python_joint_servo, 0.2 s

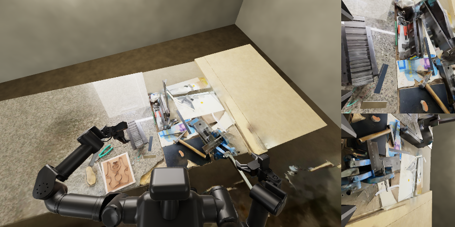R joints 32 -24 -72 -154 -15 74 77, 254 -435 264, 76 31 -57, 37 -93 0, 107. L joints 69 97 64 -118 45 31 -42, 445 290 194, 31 -50 -81, -94 -30 -17, 107. Camera 54 -15 1181, 48 1 -88, -1 -100 -1
right.servo_j([0.555, -0.410, -1.255, -2.685, -0.255, 1.300, 1.341])
right.gripper.move(0.107)
left.servo_j([1.200, 1.693, 1.112, -2.057, 0.794, 0.533, -0.738])
left.gripper.move(0.107)

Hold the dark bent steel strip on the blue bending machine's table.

left.servo_j([1.313, 1.913, 1.091, -1.954, 0.912, 0.426, -0.625])
